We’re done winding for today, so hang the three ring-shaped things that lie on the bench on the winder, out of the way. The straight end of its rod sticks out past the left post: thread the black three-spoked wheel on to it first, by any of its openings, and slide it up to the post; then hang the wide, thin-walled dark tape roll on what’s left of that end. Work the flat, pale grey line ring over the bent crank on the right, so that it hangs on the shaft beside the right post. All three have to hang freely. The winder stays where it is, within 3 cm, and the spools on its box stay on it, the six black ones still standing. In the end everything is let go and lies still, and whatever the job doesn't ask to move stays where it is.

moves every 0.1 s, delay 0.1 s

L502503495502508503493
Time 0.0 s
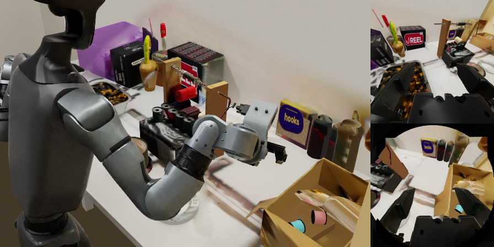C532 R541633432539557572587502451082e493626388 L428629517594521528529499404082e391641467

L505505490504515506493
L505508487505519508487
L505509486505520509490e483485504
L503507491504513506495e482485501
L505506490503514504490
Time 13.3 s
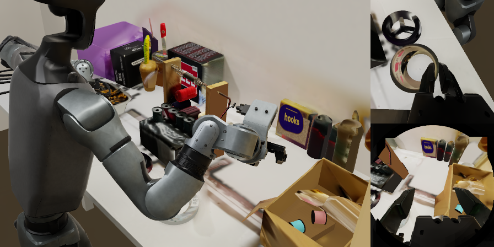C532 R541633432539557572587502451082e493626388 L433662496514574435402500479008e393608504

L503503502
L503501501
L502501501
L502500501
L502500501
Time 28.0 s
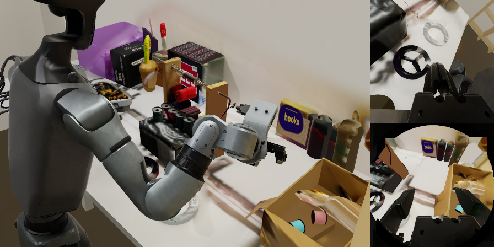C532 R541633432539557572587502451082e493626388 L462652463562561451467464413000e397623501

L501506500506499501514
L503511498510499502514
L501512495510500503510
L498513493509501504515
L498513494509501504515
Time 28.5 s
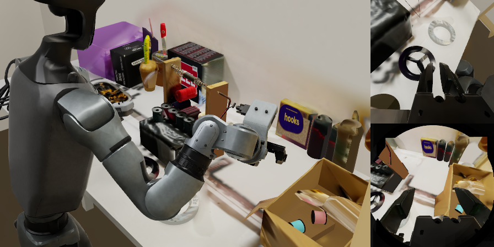C532 R541633432539557572587502451082e493626388 L464655464562567460469474408016e401626501

L499512494509501503508
L498511495507501504500
L498510495507500503506
L498510496506500503506
L498509496506501503500
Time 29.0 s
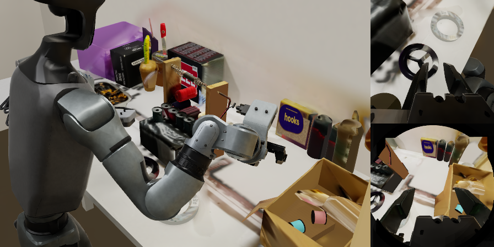C532 R541633432539557572587502451082e493626388 L464659461560574469470485406030e406631500

L499508497506501503500
L499507496505501502500
L498507496504501502500
L499505497503501502500
L500505498504500501500
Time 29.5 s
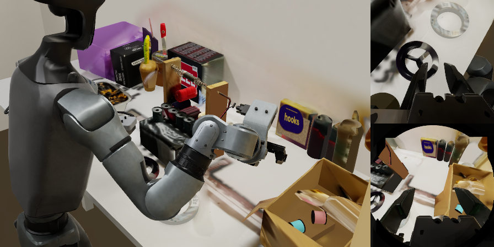C532 R541633432539557572587502451082e493626388 L465662460558577475470491405032e410634498

L500505497504501502500
L499505496504501502500
L499506497504501502500
L499506496504501502500
L500505497504501501500
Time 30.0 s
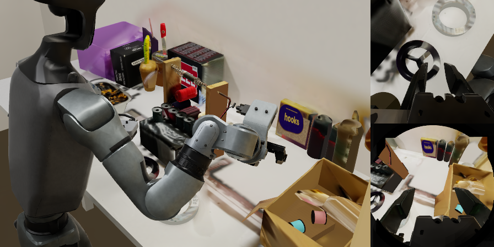C532 R541633432539557572587502451082e493626388 L465664459557580480471497404032e413636497

L500505497504501501500
L499505497504501502500
L500504497503501501500
L499502497
L499501498
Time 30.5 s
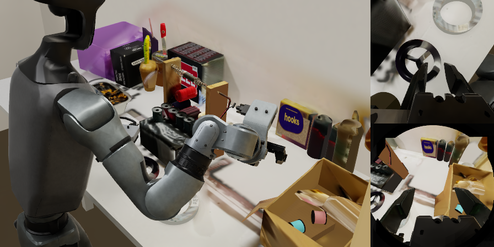C532 R541633432539557572587502451082e493626388 L466666459556581485472502404032e415638496

L499500498
L499500498
L499500498
hold
hold
hold
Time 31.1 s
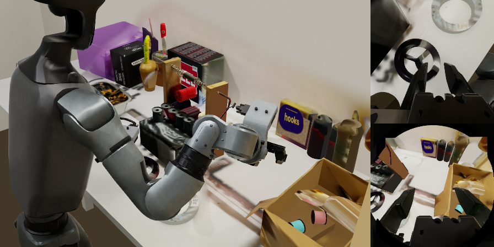C532 R541633432539557572587502451082e493626388 L465666458556582485471502404032e415638495

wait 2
L501502499
L501505499
L501507499
L500506500
L500506500
L499507501
L499507501
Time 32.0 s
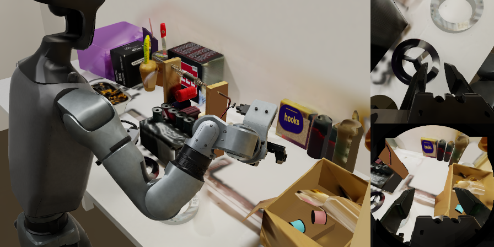C532 R541633432539557572587502451082e493626388 L466668458556581485470502404032e415639495

L499506501
L500506501
L500506501
L501507501
L501506500
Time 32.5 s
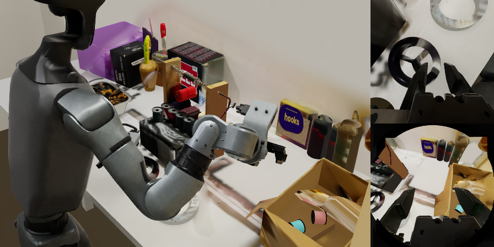C532 R541633432539557572587502451082e493626388 L466670458556581485470502405032e414639494

L501506500
L501505499
L502505499
L502505499
L501504500500500500496
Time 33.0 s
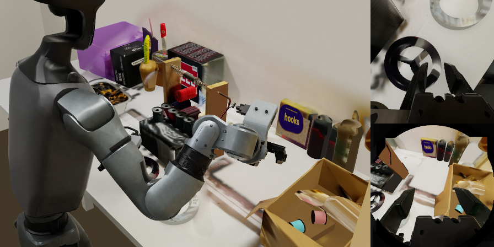C532 R541633432539557572587502451082e493626388 L467672458556582485470502405032e414639493

L501502501
hold
hold
hold
hold
L500500501500499500471
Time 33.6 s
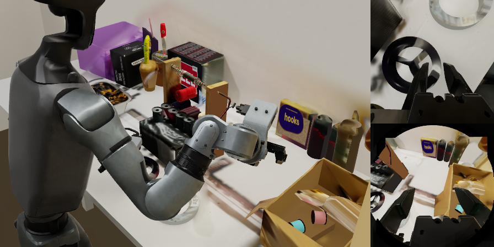C532 R541633432539557572587502451082e493626388 L467673457556581484470502405029e414639493

L500500501500500500471
L500500500500500500482
L500500500500500500482
L500500500500500500482
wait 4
L500494500
L500488500498500500490
L500483498497500500490
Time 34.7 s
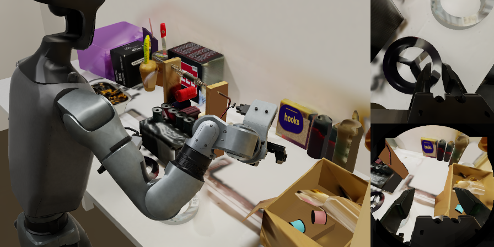C532 R541633432539557572587502451082e493626388 L467672458556582485470502405018e414639494

L500484497497500499490
L500484498494501498490
L500482498490501497490
L501481498487500496490
L501480497485499496490
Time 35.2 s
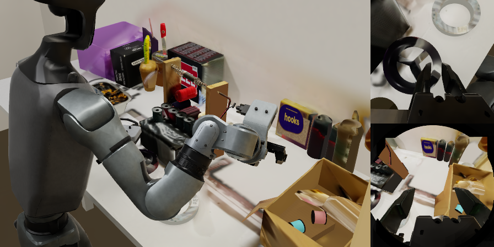C532 R541633432539557572587502451082e493626388 L467666459557579479471496404018e413637496

L501480498484499495490
L501479500484499495490
L502485500489500496490
L502485503491499495490
L500484503490499496490
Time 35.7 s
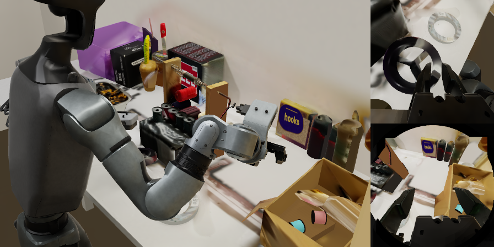C532 R541633432539557572587502451082e493626388 L466660459561572465471479407018e407632499

L498482506489498496490
L500481505489499495490
L498482505489499496490
L499482507490499495490e482488498
L498482508491498496490e482488497
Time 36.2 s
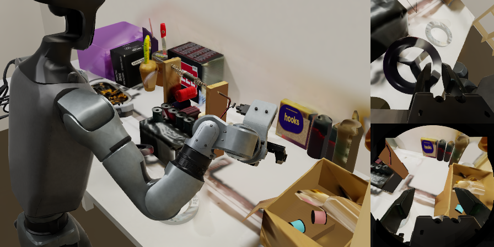C532 R541633432539557572587502451082e493626388 L463654462564562454471464411018e398626500

L498482509491498496490
L498483510492498496490
L497484509491498496490
L497484511492498497490
L497484512493498497490
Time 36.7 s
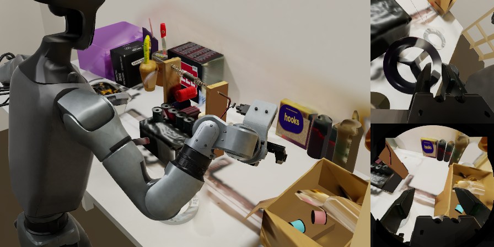C532 R541633432539557572587502451082e493626388 L461648466567553448472454416018e391620498

L497484513493498497490
L496484512492497497490
L496484513493497497490
L499488509495498497490
L499489510496498497490
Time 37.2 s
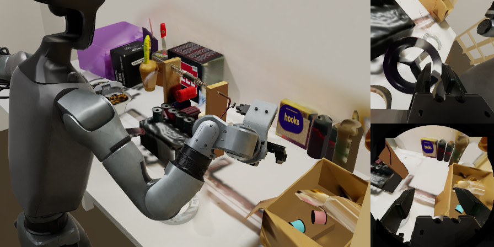C532 R541633432539557572587502451082e493626388 L458643471570546445473446420018e385615496

L497489510495498498490
L495488513494497498490
L495486514493497498490
L495486514493497498490
L495486514493497498490
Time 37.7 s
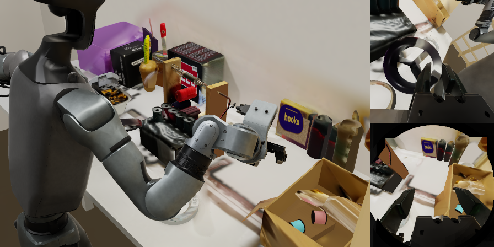C532 R541633432539557572587502451082e493626388 L456640475572540444473442423018e383613494

L495486513493497498490
L496490510495498498490
L497490511495498498490
L496490513495497498490
L495489515495496499490
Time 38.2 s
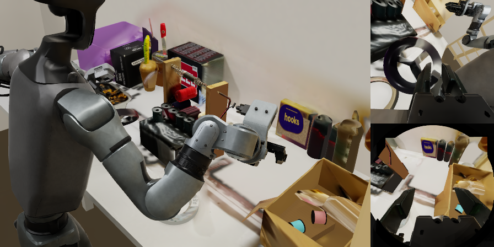C532 R541633432539557572587502451082e493626388 L453635480575533442473436428018e381612492

L495489515495496499490
L496488515494497498490
L496487516493497498490
L495487516494496498490
L495489514495496499490
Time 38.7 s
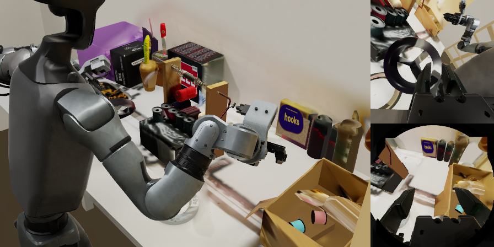C532 R541633432539557572587502451082e493626388 L451632485577528443474432432018e380611492

L496488514495496498490
L498488516494496497490
L498488517494496497490
L498488517494496498490
L498488517495496498490
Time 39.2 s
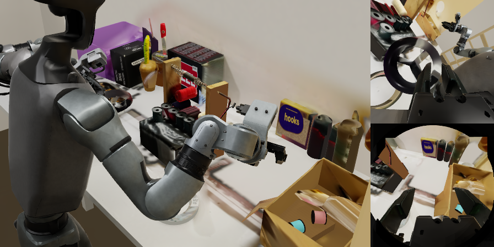C532 R541633432539557572587502451082e493626388 L448628491580522445476427436018e380610492

L498487517494496497490
L498487517494496497490
L499488515495497497490
L500488515496497497490
L501488516496496496490
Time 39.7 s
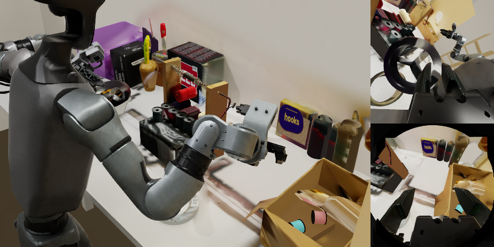C532 R541633432539557572587502451082e493626388 L447625497583516447477423441018e381609493

L502488518495495496490
L502488518494495496490
L502488518494495497490
L502488517494495497490
L502488517494495497490e506502506
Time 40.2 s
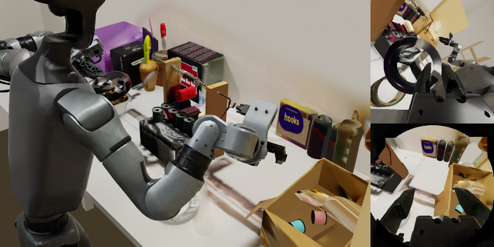C532 R541633432539557572587502451082e493626388 L447622504586510450478420444018e383608495

L501491512496497497490e505504504
L503492512496497497490
L503495514496496498490
L506492517495495497490
L506490518494494496490
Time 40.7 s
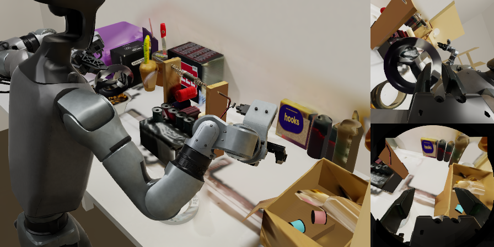C532 R541633432539557572587502451082e493626388 L448620510589504455478417449018e385609497

L507490518495494495490
L506490518495494495490e509506506
L506490515496496496490e508507505
L506493514495496497490
L507497515495495499490
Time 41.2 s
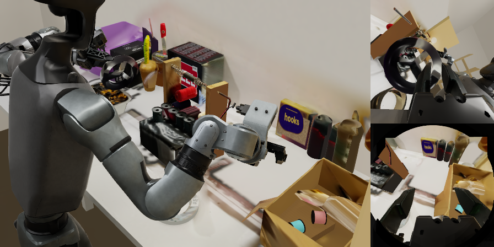C532 R541633432539557572587502451082e493626388 L451617516592495461476415453018e389610500

L509495516495494497490
L509493516495494496490
L510492515495494495490e511510505
L510493516495494496490e512512505
L506494512496496497490
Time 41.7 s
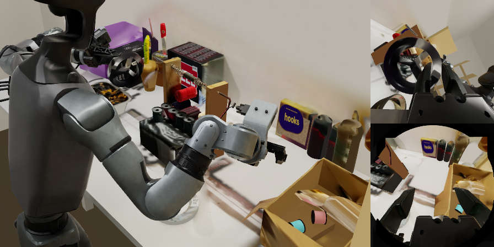C532 R541633432539557572587502451082e493626388 L455616522594489468475413458018e393613502

L506497511497496499490
L508497511497496498490
L510494512497496496490
L509493511496496495490
L508494510496496496490e510509502
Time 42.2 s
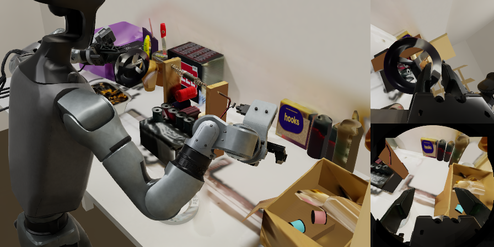C532 R541633432539557572587502451082e493626388 L458616526595485474476411460018e397616504

L507494509497496496490e510509502
L506494509498496497490
L502494507500497498490
L503493507500498497490
L504492506499498497490
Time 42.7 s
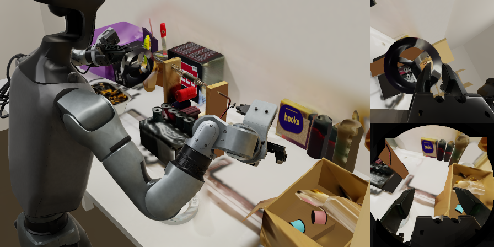C532 R541633432539557572587502451082e493626388 L461617529596482478475410463018e400619505

L505493507499498497490
L504495506498498497490
L504493505499498496490
L503494505499498496490
L504493505499498496490
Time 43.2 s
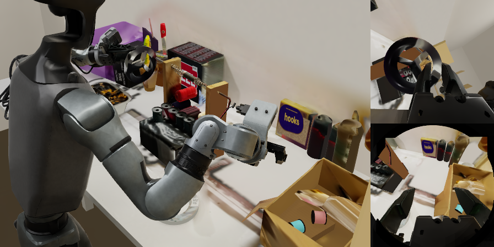C532 R541633432539557572587502451082e493626388 L463617530596480480474410465018e402620505

L504492506499498496490
L504492506499498497490
L504492506499498497490
L504492505499498496490
L503492505499498496490e506505500
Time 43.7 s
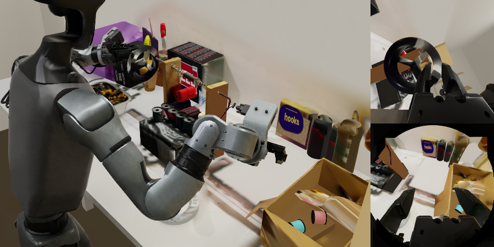C532 R541633432539557572587502451082e493626388 L465617532596479483474410466018e404620506

L503492505499498496490
L502493505500498497490
L501493505500498498490
L500493503
L500492502500499497490
